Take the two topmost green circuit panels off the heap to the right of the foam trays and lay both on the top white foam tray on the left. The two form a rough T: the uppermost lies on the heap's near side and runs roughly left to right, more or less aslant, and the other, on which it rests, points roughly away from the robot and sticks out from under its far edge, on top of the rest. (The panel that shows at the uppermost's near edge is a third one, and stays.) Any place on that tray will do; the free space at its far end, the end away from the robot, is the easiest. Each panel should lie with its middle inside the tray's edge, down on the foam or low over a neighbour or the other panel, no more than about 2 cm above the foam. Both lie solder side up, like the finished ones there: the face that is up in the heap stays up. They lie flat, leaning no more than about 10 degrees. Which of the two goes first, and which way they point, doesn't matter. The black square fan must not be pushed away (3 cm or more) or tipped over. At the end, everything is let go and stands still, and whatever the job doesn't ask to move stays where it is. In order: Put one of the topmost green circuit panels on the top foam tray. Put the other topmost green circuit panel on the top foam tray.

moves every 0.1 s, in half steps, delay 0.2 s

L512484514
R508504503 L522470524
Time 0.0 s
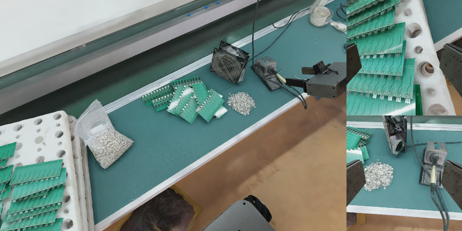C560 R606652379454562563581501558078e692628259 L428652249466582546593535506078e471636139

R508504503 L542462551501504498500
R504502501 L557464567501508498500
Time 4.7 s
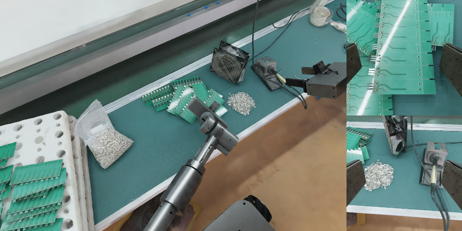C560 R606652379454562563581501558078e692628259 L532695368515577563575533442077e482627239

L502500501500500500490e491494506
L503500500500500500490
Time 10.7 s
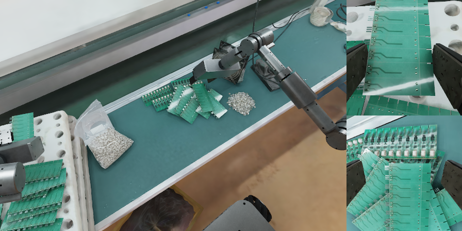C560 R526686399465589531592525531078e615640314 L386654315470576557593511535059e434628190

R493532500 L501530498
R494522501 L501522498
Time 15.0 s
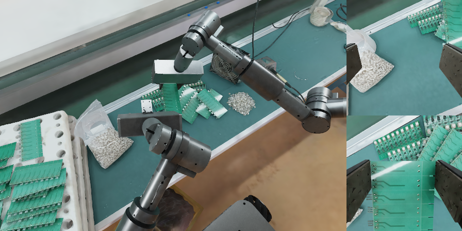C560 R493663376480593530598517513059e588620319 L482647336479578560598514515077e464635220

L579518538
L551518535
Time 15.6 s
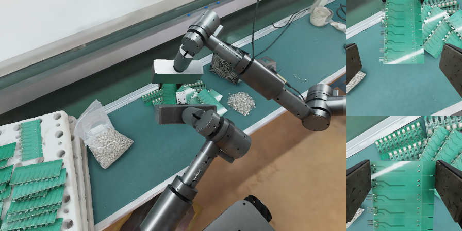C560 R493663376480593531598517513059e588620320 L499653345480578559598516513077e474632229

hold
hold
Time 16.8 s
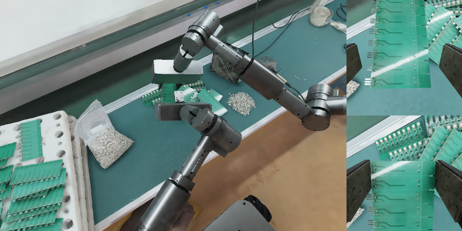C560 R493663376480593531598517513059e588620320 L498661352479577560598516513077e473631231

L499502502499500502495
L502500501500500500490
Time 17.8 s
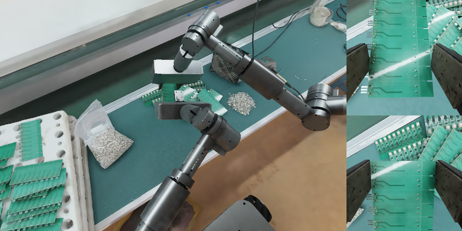C560 R493663376480593531598516513059e588620320 L497662353478577560598518513059e473631231

hold
hold
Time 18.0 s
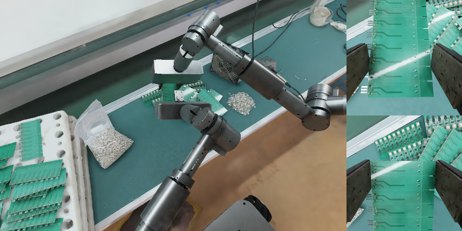C560 R493663376480593531598516513059e588620320 L497662353478577560598518513059e473631231

hold
R500500500498500499516
R500500500498500499515
R500498500500500500505
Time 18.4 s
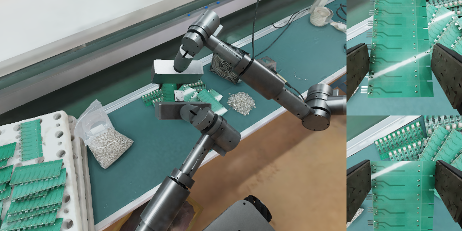C560 R494664376481593530598516512069e588620320 L497662353478577560598517513059e473631231

R500500500
hold
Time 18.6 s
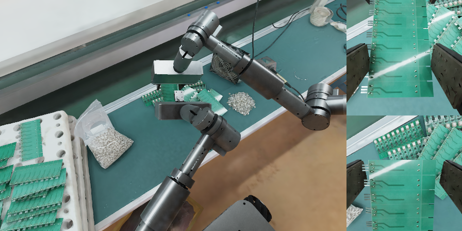C560 R493664376481593530598516512074e588620320 L497662353478577560598517513059e473631231

hold
R501476506
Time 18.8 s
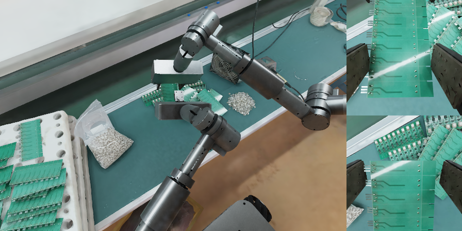C560 R493664376481593530598516512074e588620320 L497662353478577560598517513059e473631231

R503454512
R518444519 L484490488
R536442522 L469482475
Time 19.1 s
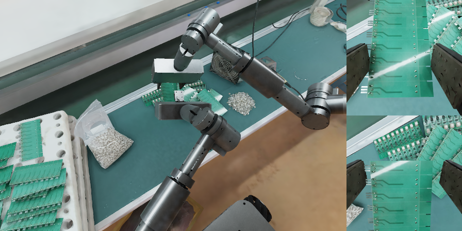C560 R495658378481593530598516512074e588619321 L497661353479577560598517513059e472631231

R559456524 L448472459
R574470525 L431464449
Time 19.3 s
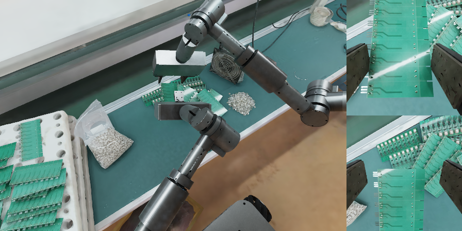C560 R499651380480593530598516513074e589619323 L494659350479577560598517512059e469631229

R581484522 L413456443500494500500
R582488521 L403450440500492497500
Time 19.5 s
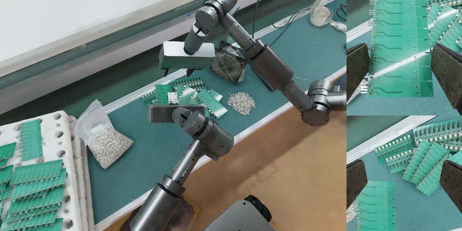C560 R507648382480593530598516513074e592622323 L486654345478577560598517513059e465632225

R574492520e542530517 L396450443500492497500
R566492519e540524517 L391454446498492499500
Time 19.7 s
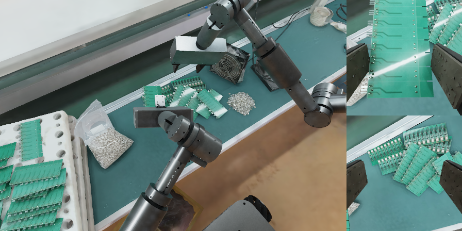C560 R513647384480593530598516513074e595625324 L478650340478577560597517515059e461633221

R551494515 L386464453498492499500
R537496510 L381472459500490497500
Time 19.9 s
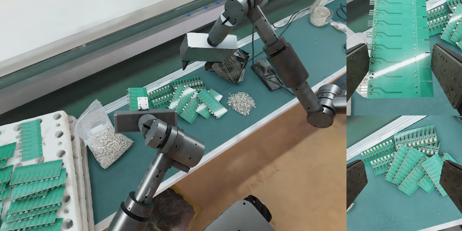C560 R520646386480593530598516513074e599627326 L467645334476577559597516518059e455633217

R519500504 L377484464500490497500
R504500501 L375490467498490499500
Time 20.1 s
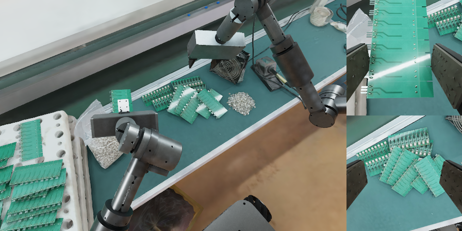C560 R524646387481593530598516513074e601629326 L455642330475578558597515521059e450632214

L371500472498490499500e468494466
L372504477500490497500e471494469
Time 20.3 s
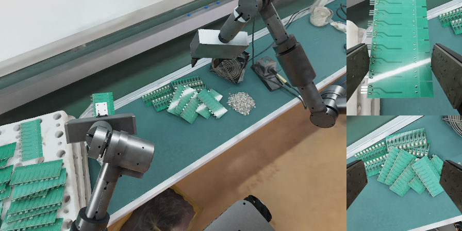C560 R525646387481593530598516512074e601629326 L442641326474578556596515524059e446631210

L375510477500490497500
L375508477498492499500
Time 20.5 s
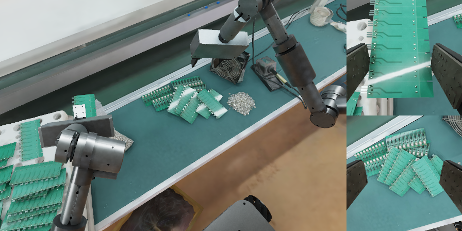C560 R525646387481593530598516512074e601629326 L429641324473578556595514527059e442630206

L393518480498494499500
L410528483501494498500
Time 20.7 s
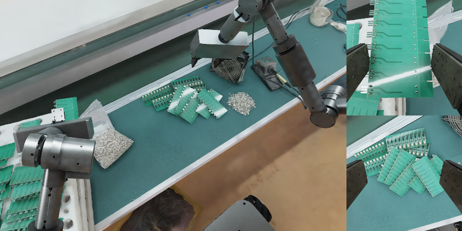C560 R525646387481593530598516512074e601629326 L416642322472579554595514530059e439629203

L447536488
L479540495
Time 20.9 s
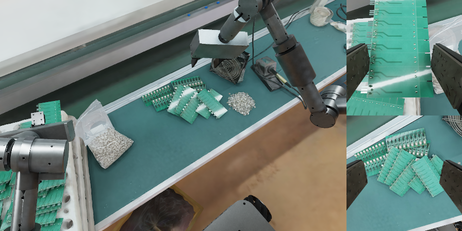C560 R525646387481593530598516512074e601629326 L404645320470579554594513532059e436628200

L494524498
L498508499
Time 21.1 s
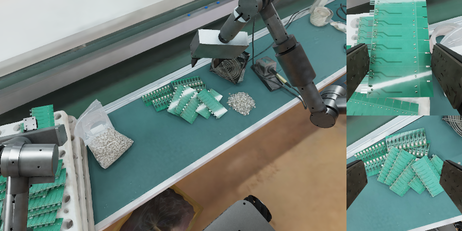C560 R525646387481593530598516512074e601629326 L403648320470579554594513533059e437629198

hold
hold
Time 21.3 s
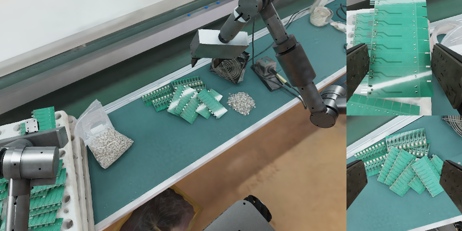C560 R525646387481593530598516512074e601629326 L403649320471579554594513532059e437629198

hold
L500512500
L500524500
L501534498
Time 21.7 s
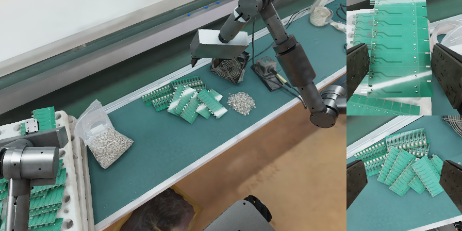C560 R525646387481593530598516512074e601629326 L403650320471579554594512532059e437629197

L501538498
L501534498
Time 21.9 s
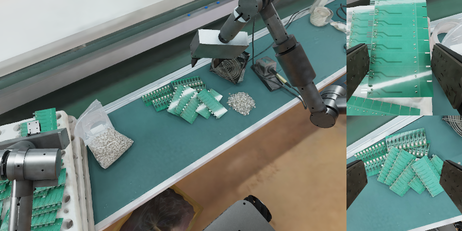C560 R525646387481593530598516512074e601629326 L403653320471579554594512532059e438630196

L500530500
L500522500
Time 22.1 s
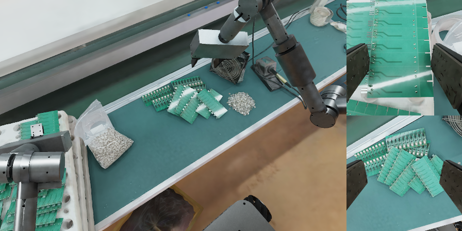C560 R525646387481593530598516512074e601629326 L403658320471579554594512532059e439631195

L501516498
L500508500499500502514
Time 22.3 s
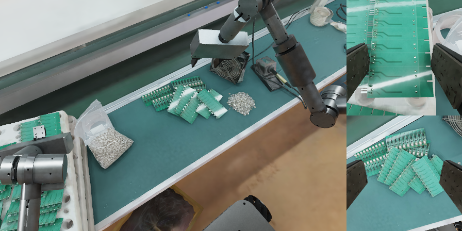C560 R525646387481593530598516512074e601629326 L403660320471579554594512532059e440632195

L500504500499500502510
hold
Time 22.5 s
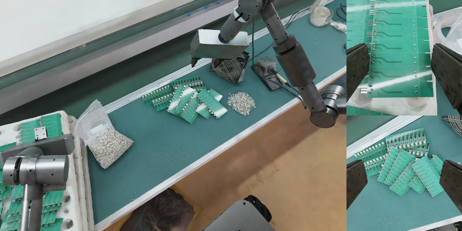C560 R525646387481593530598516512074e601629326 L403661320471579554594513532067e440632195

hold
hold
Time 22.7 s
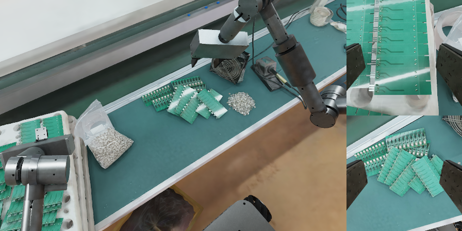C560 R525646387481593530598516512074e601629326 L403661320470579554594513532069e440632195

hold
hold
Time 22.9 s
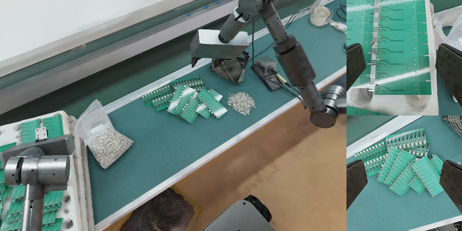C560 R525646387481593530598516512074e601629326 L403661319470579553594513532069e440632195

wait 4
L500480500
L500460500
L502442494
L504426488
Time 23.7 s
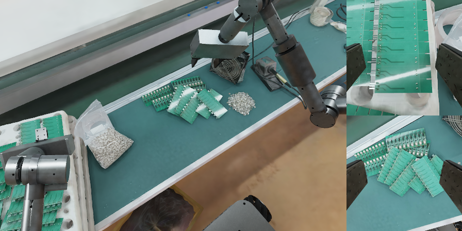C560 R525646387481593530598516512074e601629326 L403657319470579553594514532069e439631196

L509428472
L512434457
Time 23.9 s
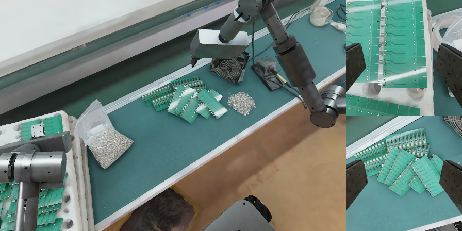C560 R525646387481593530598516512074e601629326 L404649317470579553594514532069e437630196

L510452460
L508468469
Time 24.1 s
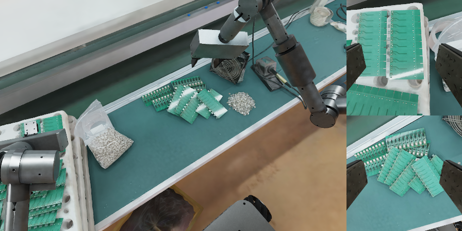C560 R525646387481593530598516512074e601629326 L405643314470579554594514532069e436629196

L505484484
L501496496
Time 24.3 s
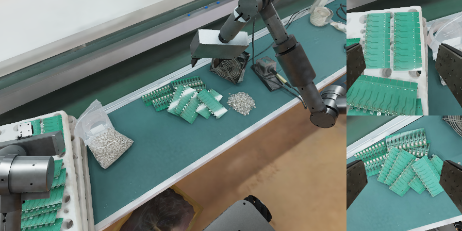C560 R525646387481593530598516512074e601629326 L406639311470579554594514532069e435629194

hold
hold
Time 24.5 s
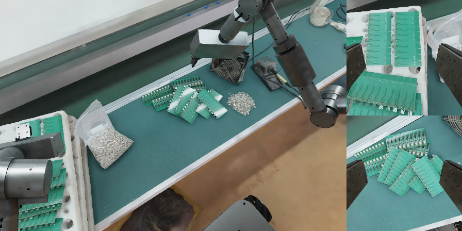C560 R525646387481593530598516512074e601629326 L407638310470579554594514532069e435629194

hold
hold
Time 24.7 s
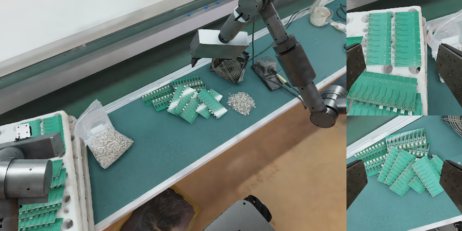C560 R525646387481593530598516512074e601629326 L407638310470579554594514532069e435629194

hold
hold
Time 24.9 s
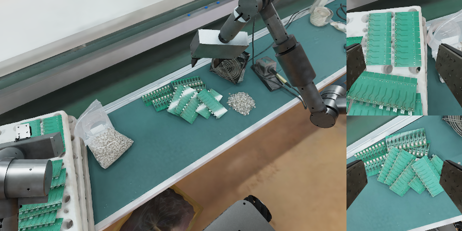C560 R525646387481593530598516512074e601629326 L407638310470579554594514532069e435629194

hold
hold
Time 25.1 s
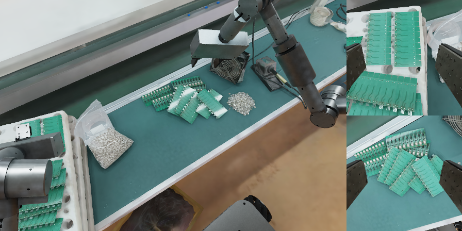C560 R525646387481593530598516512074e601629326 L407638310470579554594514532069e435629194

hold
hold
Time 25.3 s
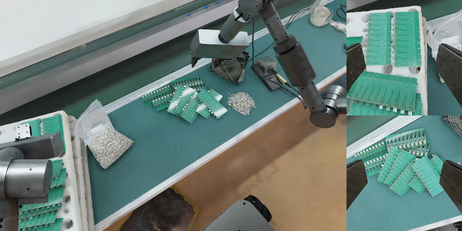C560 R525646387481593530598516512074e601629326 L407638310470579554594514532069e435629194

hold
hold
